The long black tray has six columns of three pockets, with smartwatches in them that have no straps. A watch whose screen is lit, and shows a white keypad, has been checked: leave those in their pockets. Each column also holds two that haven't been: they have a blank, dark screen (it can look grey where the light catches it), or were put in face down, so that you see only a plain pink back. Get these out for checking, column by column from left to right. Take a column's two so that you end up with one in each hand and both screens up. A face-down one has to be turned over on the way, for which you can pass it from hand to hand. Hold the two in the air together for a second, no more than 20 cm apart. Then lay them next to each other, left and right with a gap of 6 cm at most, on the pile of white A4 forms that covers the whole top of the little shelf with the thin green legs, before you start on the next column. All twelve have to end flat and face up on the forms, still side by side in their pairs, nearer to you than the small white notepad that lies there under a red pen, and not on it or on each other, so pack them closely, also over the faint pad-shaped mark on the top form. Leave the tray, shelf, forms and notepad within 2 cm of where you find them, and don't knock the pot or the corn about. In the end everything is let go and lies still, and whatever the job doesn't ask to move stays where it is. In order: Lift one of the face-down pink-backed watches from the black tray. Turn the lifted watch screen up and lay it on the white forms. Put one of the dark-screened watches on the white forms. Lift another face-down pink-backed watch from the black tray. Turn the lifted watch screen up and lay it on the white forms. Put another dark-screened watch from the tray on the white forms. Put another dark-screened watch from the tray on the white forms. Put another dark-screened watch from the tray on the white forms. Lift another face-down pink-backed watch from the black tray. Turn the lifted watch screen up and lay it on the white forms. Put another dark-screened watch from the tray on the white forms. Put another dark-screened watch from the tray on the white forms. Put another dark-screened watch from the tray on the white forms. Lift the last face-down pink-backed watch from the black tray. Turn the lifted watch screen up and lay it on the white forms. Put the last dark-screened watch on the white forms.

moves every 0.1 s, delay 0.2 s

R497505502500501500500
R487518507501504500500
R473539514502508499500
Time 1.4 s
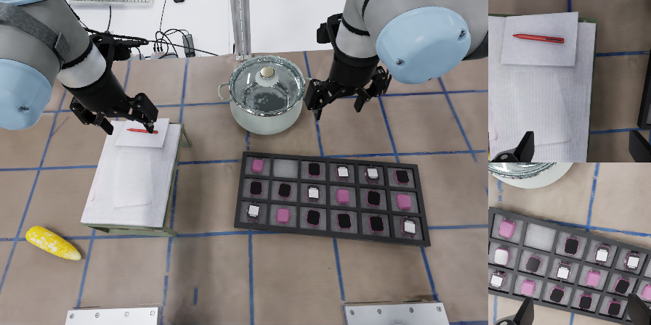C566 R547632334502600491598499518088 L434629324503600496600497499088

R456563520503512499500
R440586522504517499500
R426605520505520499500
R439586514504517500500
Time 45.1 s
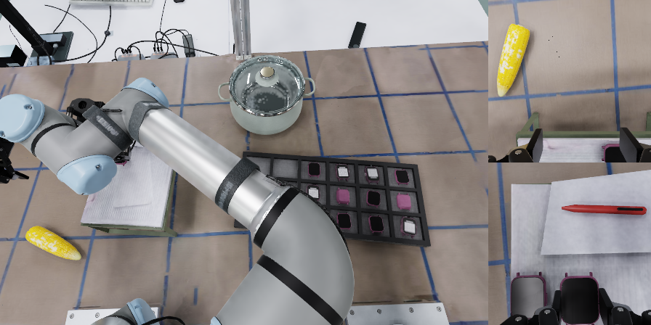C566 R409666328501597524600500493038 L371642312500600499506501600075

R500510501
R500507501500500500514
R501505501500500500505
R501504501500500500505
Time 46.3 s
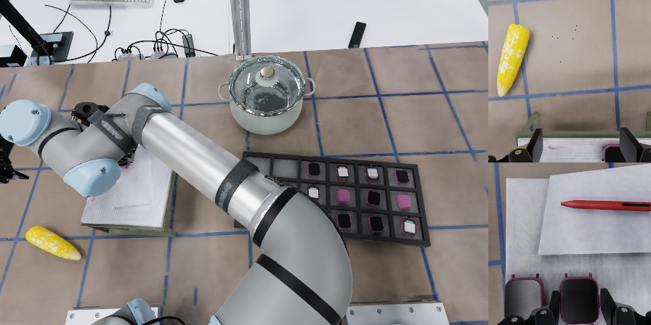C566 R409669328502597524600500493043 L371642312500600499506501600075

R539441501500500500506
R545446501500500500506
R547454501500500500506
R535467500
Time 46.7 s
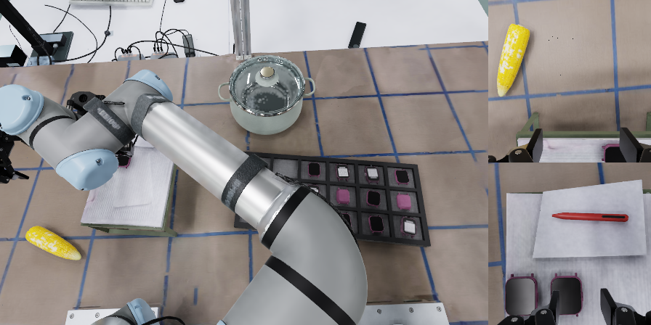C566 R414659329502597524600500493045 L371642312500600499506501600075

R524479500
R513487500
R506492499
R503494499
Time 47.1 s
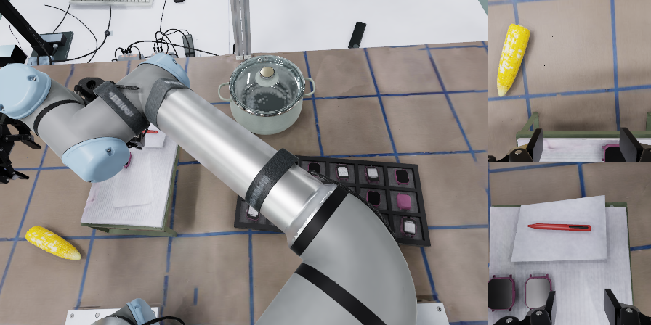C566 R423651329502597524600499493049 L371642312500600499506501600075

R501496499
R500496499
R500498500
hold
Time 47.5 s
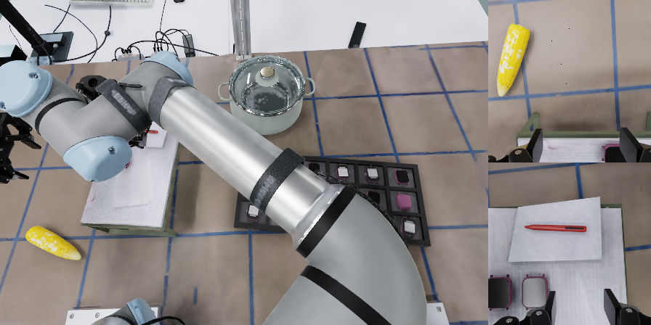C566 R425650329502597524600500493049 L371642312500600499506501600075

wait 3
R502502501
R509505503
R521509505499501500500
R536515508497501499500
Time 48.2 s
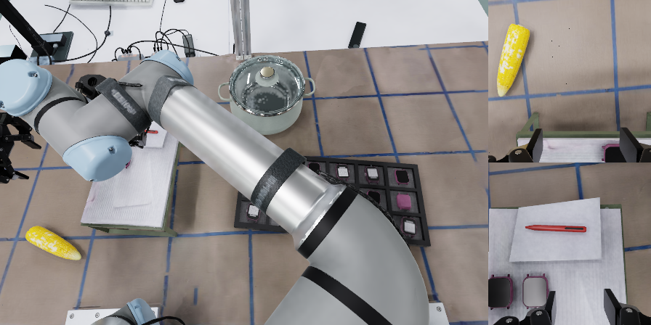C566 R425649329502597524600500493049 L371642312500600499506501600075

R551521509496502499500
R566528509495502499500
R580534506494502499500
R593539501493502499500
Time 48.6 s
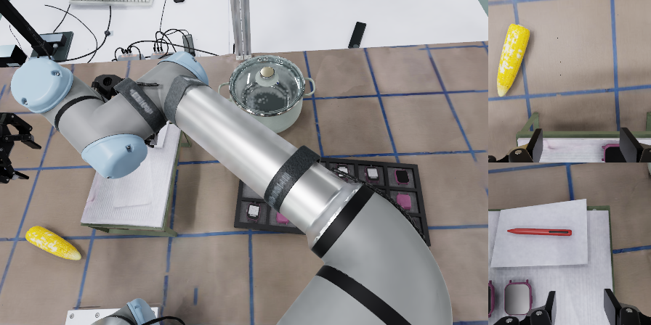C566 R432653331502597522600499493049 L371642312500600499506501600075

R604544494493503499500
R611549485492503500500
R616552474492503500500
R590541476494502500500
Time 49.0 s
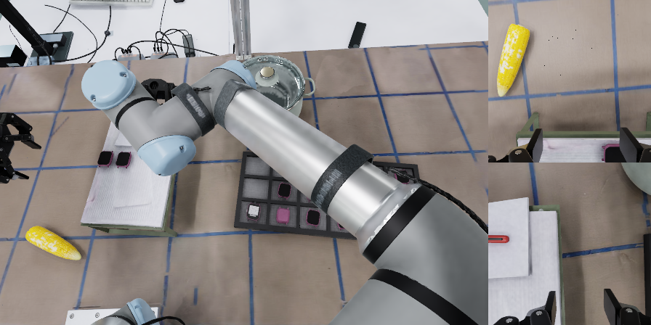C566 R453661332504598517600498491049 L371642312500600499506501600075

R590542468494503501500
R591543460494503501500
R596547450493503502500
R598549441493503502500
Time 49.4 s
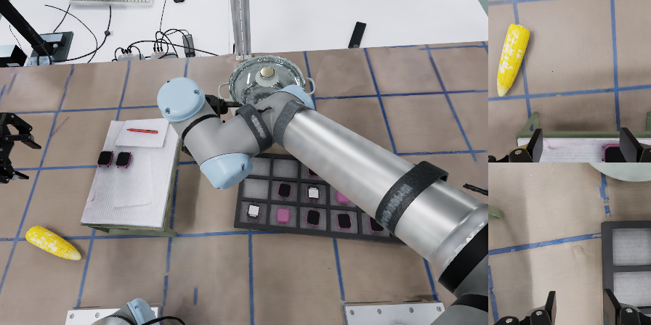C566 R477672326504599511599498489049 L371642312500600499506501600075

R594549435493503502500
R585546432494503502500
R574542434494503502500
R562536439495502502500
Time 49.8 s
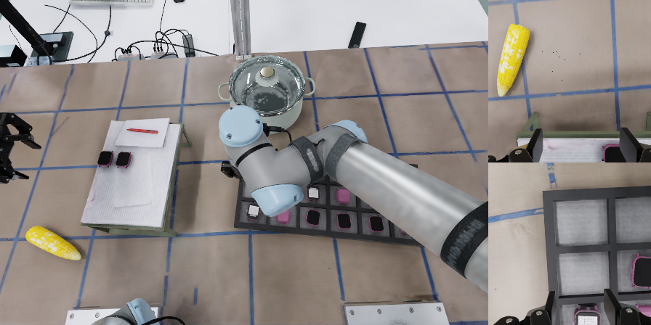C566 R501683314502600505599498486049 L371642312500600499506501600075

R549530448496502502500
R535522461497501502500
R522514474
R512508485
